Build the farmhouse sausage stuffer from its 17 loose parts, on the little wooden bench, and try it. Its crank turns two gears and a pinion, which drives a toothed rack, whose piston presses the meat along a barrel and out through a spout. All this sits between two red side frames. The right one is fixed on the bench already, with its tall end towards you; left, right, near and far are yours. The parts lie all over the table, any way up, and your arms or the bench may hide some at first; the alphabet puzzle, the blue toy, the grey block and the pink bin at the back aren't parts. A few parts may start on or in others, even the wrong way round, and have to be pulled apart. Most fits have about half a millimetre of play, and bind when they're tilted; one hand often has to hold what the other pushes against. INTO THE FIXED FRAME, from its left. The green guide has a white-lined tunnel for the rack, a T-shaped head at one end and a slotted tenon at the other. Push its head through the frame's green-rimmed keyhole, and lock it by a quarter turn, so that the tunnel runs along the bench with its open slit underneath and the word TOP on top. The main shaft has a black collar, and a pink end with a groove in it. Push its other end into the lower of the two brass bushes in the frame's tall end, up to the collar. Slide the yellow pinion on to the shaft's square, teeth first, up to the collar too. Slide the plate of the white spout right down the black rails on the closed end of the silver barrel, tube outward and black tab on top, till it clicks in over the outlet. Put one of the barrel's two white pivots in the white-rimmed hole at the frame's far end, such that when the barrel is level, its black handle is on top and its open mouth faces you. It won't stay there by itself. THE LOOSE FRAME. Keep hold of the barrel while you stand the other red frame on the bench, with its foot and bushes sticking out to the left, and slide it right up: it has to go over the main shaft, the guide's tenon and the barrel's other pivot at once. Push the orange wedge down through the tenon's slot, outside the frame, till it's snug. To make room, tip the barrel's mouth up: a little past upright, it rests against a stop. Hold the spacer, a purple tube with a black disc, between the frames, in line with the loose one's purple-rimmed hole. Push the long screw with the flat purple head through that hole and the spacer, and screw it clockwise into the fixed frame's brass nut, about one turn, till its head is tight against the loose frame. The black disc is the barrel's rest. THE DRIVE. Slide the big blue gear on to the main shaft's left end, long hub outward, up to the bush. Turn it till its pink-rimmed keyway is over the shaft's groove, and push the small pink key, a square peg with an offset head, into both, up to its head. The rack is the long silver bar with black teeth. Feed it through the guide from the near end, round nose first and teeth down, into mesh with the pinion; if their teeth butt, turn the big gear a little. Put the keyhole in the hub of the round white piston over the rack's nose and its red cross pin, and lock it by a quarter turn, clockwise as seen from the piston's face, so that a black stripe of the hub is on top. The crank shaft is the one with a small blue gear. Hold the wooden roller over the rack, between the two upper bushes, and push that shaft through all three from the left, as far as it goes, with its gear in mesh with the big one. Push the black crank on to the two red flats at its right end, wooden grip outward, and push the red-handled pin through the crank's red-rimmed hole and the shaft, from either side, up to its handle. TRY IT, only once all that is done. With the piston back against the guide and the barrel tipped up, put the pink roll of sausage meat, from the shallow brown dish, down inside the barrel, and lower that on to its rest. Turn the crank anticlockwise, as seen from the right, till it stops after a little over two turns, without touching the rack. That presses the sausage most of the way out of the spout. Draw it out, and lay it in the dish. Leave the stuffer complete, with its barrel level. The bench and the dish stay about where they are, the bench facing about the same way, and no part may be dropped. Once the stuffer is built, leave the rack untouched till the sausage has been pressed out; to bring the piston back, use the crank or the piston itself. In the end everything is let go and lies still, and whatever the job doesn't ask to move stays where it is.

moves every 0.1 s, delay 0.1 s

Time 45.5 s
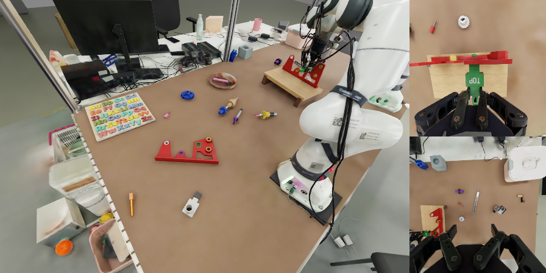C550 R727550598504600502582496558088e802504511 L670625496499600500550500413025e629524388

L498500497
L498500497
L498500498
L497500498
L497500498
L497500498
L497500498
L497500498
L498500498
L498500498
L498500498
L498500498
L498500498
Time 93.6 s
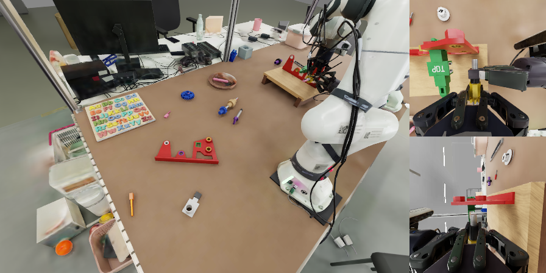C550 R681626483451505587502600496025e760528479 L673627475504600495549494413029e622515378

R500500500500501500476
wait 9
L499501499
L497501498
L496501497
L494501496
L493501495
L492500495
L491500494
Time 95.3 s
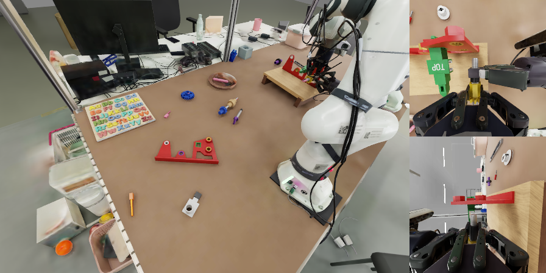C550 R681626483451505587502600495025e760528479 L672627474503600495549494413029e621515378

L491500494
L490500494
L489500494
L490500494
L491500495501502498490
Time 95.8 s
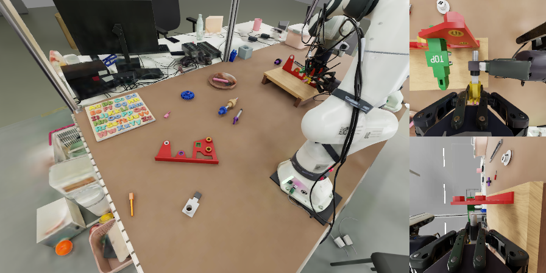C550 R681626483452505587503600495025e760529479 L668627472502600495551494414029e621513376

L493500496501503498490
L493500496501503498490
L493500496501503497490
L494500496501502497490
L495500497501502498490
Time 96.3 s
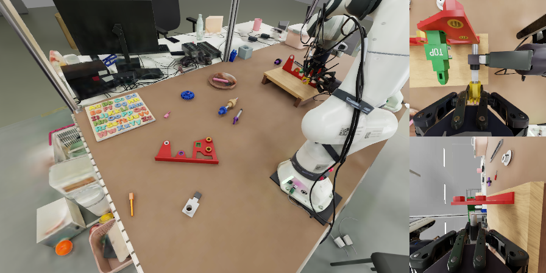C550 R681626483452505587503600496025e760529479 L665627470502600495551494414029e620512374

L497500499501502498490
L500500500501503498490
L500500501501503498490
L501500501501502498490
L501500501501502498490
L494501497501502498490
L487501493501502498490
L481500489501502498490
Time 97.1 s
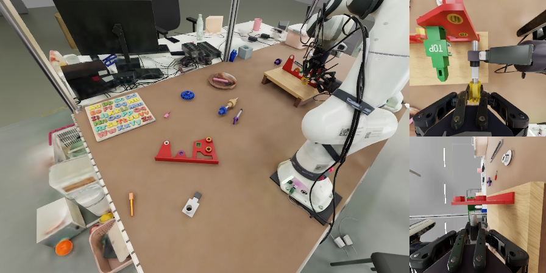C550 R681626483452505587502600496025e760529479 L664627469502600495551494414029e620511372

L477500487501503498490
L476500486501503498490
L476500486502503498490
L484499490502502498490
L486499491502502498490
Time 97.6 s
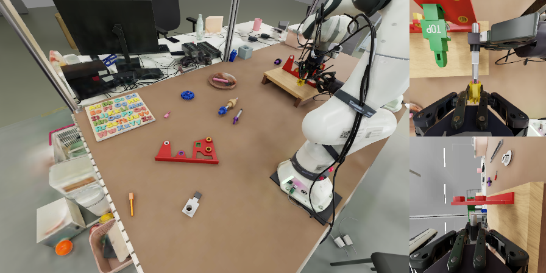C550 R681626483452505587503600496025e760529479 L656627465502600494551494414029e618508367

L487500492502502498490
L488500493501503498490
L491500495501503498490
L492500497502503498490
L493500497502503498490
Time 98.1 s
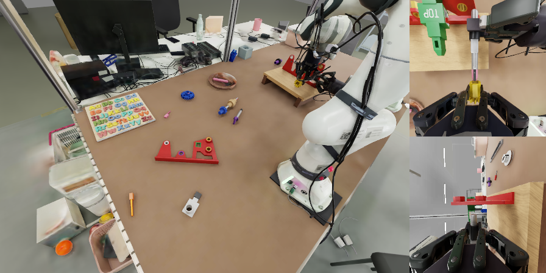C550 R681626483452505587503600496025e760529479 L651627462502600494551494414029e618507364

L493500497502502498490
L492499496501502498490
L492499497501503498490
L494499498501503498490
L497499499502503498490
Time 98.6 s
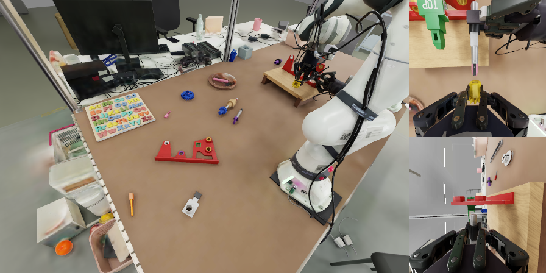C550 R681626483452505587503600496025e760529479 L648627460502600494551494414029e618506361

L499500500502502498490
L500500501502502498490
L501500502501502498490
L501500503501503498490
L501500503501503498490
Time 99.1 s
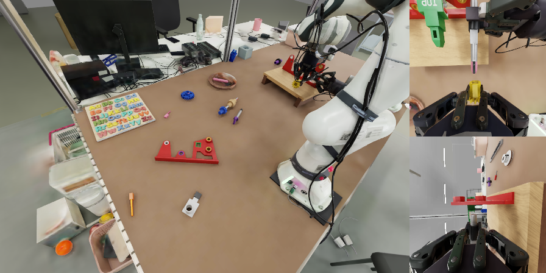C550 R681626483452505587502600496025e760529479 L647627459502600495551494414029e618505360

L501500503501502498490
L501500503501502498490
L501500503501502498490
L501500503501502498490
L501500503501502498490
L501500503501502498490
L500500502
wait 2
